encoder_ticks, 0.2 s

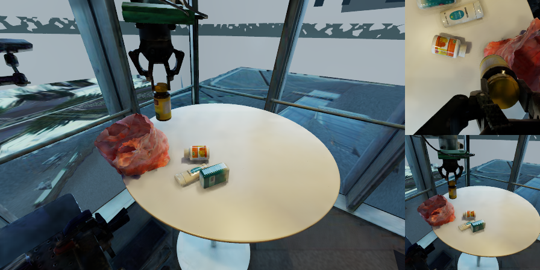R joints 7 -9 0 -123 1 113 -50, 498 63 293, -1 3 -100, -84 54 2, 39. Camera 230 -328 418, 64 56 -53, 66 -75 0
2127,1950,2044,650,2056,3335,1480,39

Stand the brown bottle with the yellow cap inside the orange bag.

2142,1882,2067,603,2039,3314,1500,0
